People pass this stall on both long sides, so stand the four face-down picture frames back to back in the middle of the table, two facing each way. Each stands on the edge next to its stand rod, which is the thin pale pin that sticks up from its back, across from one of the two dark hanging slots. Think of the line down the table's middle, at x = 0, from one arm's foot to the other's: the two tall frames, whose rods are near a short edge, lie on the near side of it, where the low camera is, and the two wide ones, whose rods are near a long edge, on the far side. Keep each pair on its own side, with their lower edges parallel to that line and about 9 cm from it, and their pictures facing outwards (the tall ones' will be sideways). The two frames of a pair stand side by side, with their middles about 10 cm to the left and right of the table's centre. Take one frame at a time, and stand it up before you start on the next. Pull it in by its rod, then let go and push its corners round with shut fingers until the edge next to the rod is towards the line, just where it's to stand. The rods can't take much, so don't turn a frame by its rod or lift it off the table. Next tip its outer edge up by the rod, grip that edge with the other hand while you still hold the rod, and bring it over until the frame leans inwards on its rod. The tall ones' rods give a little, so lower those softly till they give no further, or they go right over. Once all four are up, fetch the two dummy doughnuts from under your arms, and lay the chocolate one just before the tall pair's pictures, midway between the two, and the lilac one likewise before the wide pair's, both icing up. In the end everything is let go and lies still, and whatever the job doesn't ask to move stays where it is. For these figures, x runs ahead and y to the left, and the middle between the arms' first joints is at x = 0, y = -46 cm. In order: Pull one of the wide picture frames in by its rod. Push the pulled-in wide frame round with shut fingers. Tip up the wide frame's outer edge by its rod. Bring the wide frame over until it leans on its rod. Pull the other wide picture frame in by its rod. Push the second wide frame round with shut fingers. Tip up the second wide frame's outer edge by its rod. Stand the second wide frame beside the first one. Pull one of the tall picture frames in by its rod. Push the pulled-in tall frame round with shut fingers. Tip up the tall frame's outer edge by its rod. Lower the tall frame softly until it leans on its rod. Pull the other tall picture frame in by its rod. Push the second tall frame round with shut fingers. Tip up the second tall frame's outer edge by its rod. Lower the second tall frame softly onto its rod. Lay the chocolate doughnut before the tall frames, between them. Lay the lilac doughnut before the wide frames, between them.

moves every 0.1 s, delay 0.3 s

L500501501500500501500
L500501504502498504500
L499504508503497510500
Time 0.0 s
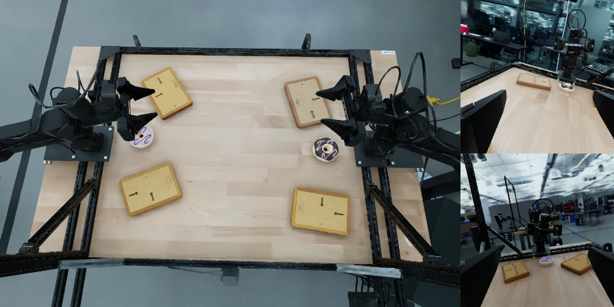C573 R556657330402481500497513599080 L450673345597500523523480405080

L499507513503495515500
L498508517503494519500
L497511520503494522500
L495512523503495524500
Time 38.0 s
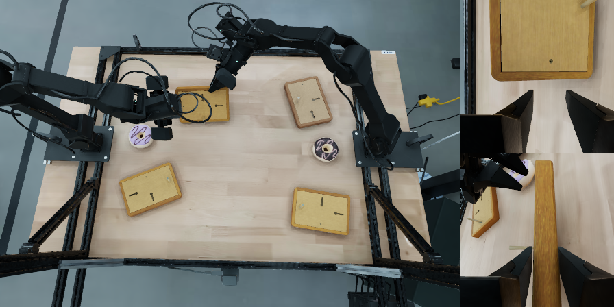C573 R484695364436561453493557582022 L451700358526582552502553415029

R501497487514500501490 L488495504493501499500
R501498487513500501490 L489494504492501498500
R501498487513501501490 L491492505492502498507
R501499487513501500490 L491491505491502498507
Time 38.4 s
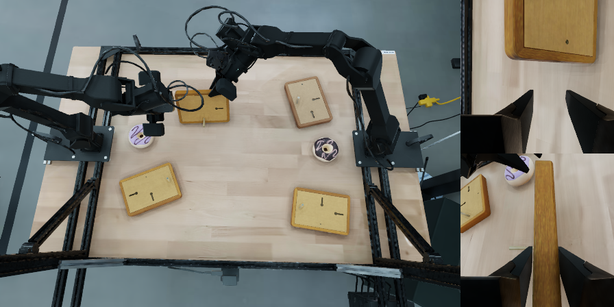C573 R484694359436569466493539592022 L446698360528585544502546411029

R501500486514500500490 L492491505490502498508
R502502486513500500490 L493491505489502497505
R501500486513500501490 L496494503493502498500
R501503487513501500490 L499498501
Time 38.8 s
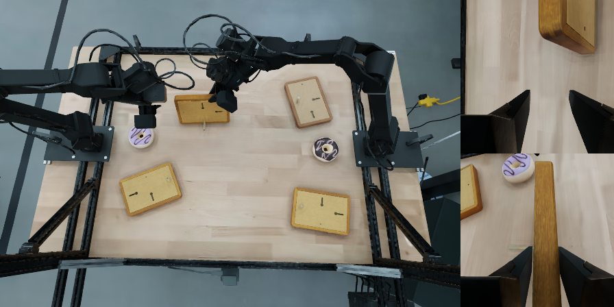C573 R484693354435573480493521598022 L443695362531589533502534406037

R502502488514501500490
R502502486514500500490
R502503486513500500490
R502502487513501501490
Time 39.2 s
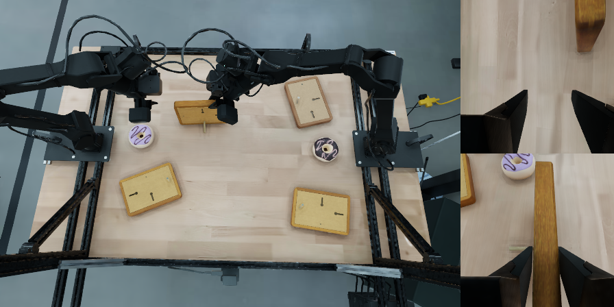C573 R485693349434575494492501600022 L442693363533591526500528404040

R502504488513501500490
R502505486513501500490
R501505486513500500490
R501505487513500500490
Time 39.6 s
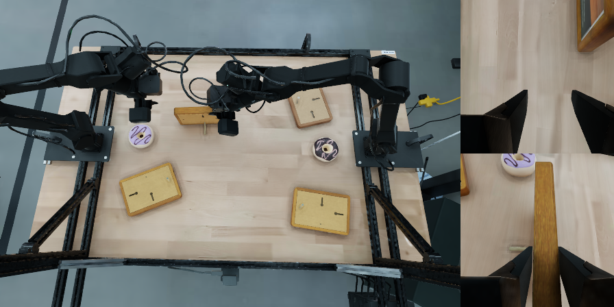C573 R485694344433574509493482598022 L442693363533591526500528404040

R502504493508500500490
R502504497
R501502500500500499517
R501503500499500499517
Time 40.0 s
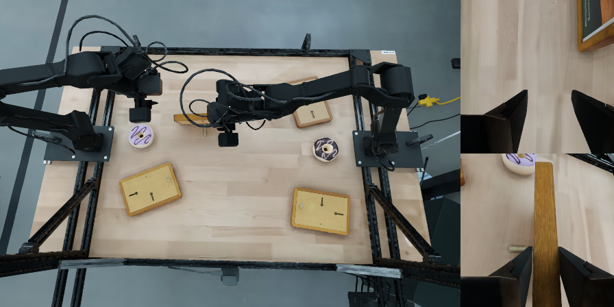C573 R485695339432571521492465593022 L442693363533591526500528404040

R501503500499500499515
hold
R499498500
R499498499
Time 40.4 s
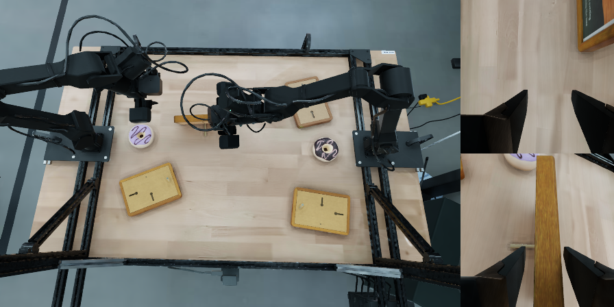C573 R486697340434572521492466594037 L442693363533591526500528404040

hold
R502496499
R503491498
R501491499
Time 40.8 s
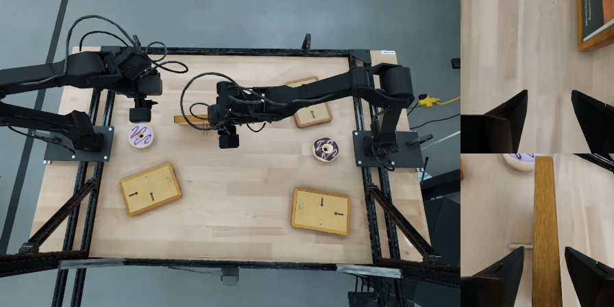C573 R485696340433572521492466594037 L442693363533591526500528404040

R501491498
R502492498
R502491499
R501492498
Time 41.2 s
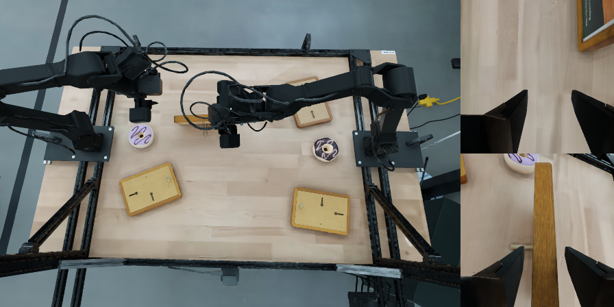C573 R486693339433572520492466594037 L442693363533591526500528404040

R502492499
R502493499
R501494499
R501494499
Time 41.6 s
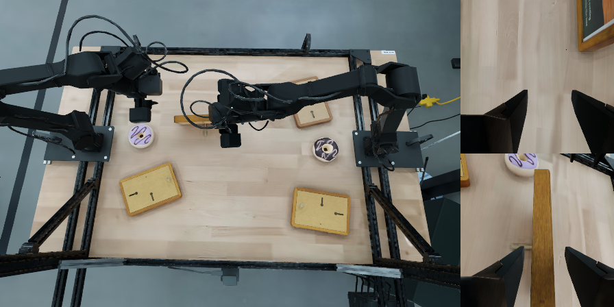C573 R487690338433572520492466594037 L442693363533591526500528404040

R501494499
R501495499
R501494499
R501494499
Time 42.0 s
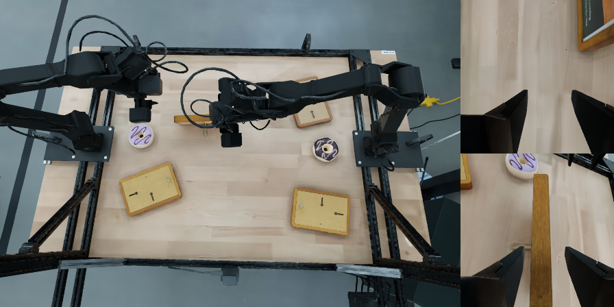C573 R487688338433572520492466594037 L442693363533591526500528404040

R501495499
R501496500500500500505
R501495499500500500505
R501495500
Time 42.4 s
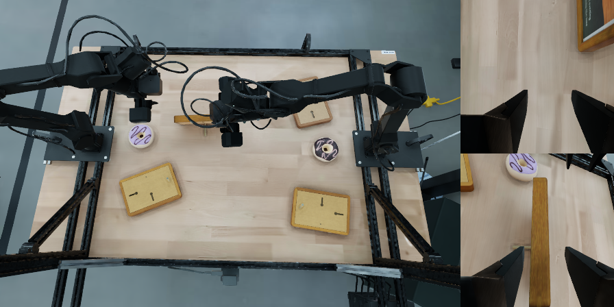C573 R488687337433572520492466594037 L442693363533591526500528404040

R500494499
R501494500
R501495499
R501497500
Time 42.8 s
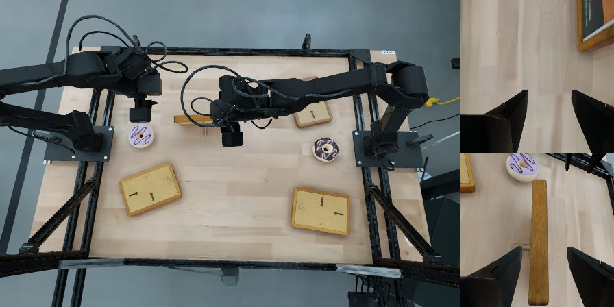C573 R488685337434572520492466594041 L442693363533591526500528404040

hold
hold
hold
hold
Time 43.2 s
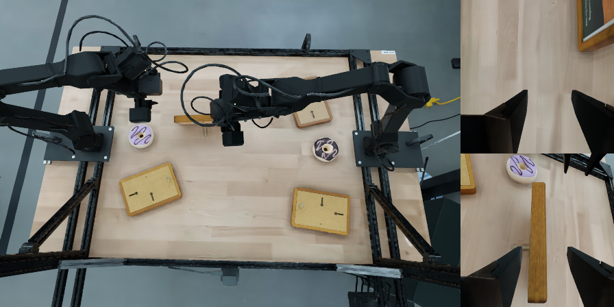C573 R488684337433572520492466594041 L442694363533591526500528404040

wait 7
R505500506500501499500
R520502522499504497500
R541503541497507494500
R563507555495510491500
R582510557493512489500
R597515551491514488500
R604518538488515489500
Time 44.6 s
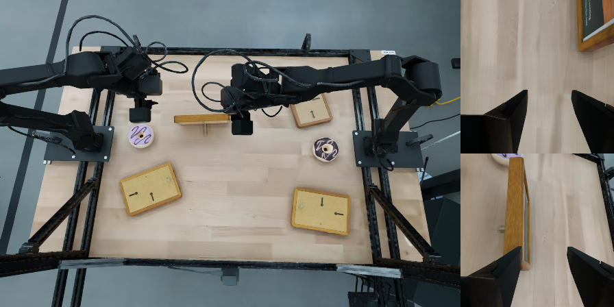C573 R503684351441577523498470596041 L442694363533591526500528404040

R604521522487516491500
R596523506486516493500
R583524494487514495500
R566522487488512497500
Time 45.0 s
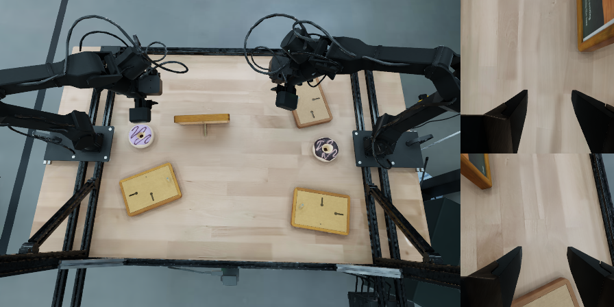C573 R543689367457588521516485597041 L442694363533591526500528404040

R547517486491510499500
R527511490494506499500
R510504496498503500500
R502501499
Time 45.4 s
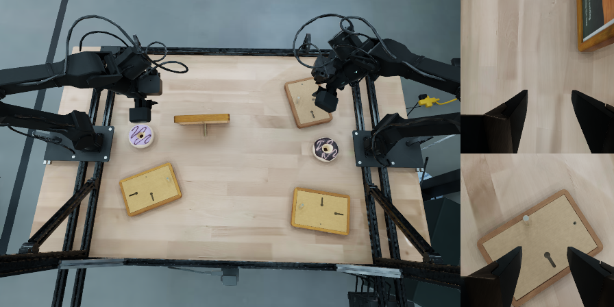C573 R571697363465593513533499594041 L442694363533591526500528404040

hold
hold
hold
R496503499 L505500502499499499500
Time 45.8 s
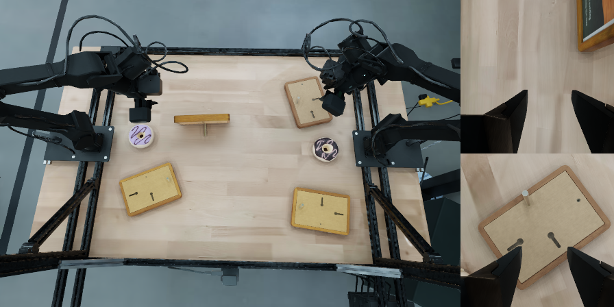C573 R573698361465593512535501593041 L442694363533591526500528404040

R491505499 L510499505498498499500
R489508499 L513497507498497498500
R489508500 L513498507498497498500
R489508500501500500496 L513499507498497498500
R489508499 L514498507498498497500
